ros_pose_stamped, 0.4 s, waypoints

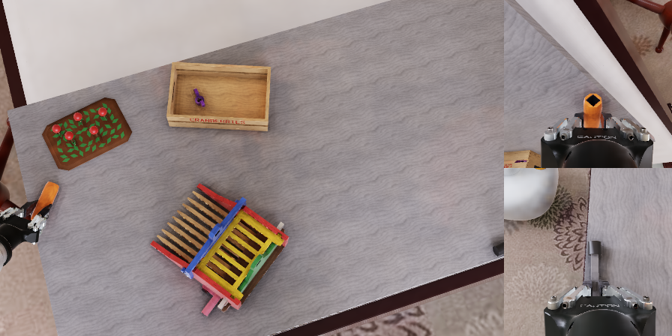R 331 -608 99, -3 31 -95, 99 12 0, 12. L 645 341 104, 60 -38 -71, 54 84 0, 27. Camera 164 15 1458, 32 -8 -95, -25 -97 0
right_pose: {position: {x: 0.3306, y: -0.6079, z: 0.0990}, orientation: {x: -0.654, y: -0.740, z: -0.104, w: 0.116}}
right_gripper: {position: 0.0117}
left_pose: {position: {x: 0.6452, y: 0.3412, z: 0.1035}, orientation: {x: 0.261, y: 0.886, z: -0.107, w: 0.368}}
left_gripper: {position: 0.0268}

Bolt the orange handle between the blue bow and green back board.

right_pose: {position: {x: 0.3292, y: -0.6084, z: 0.1046}, orientation: {x: -0.655, y: -0.739, z: -0.104, w: 0.116}}
right_gripper: {position: 0.0000}
left_pose: {position: {x: 0.6445, y: 0.3393, z: 0.1088}, orientation: {x: 0.265, y: 0.885, z: -0.107, w: 0.367}}
left_gripper: {position: 0.0000}
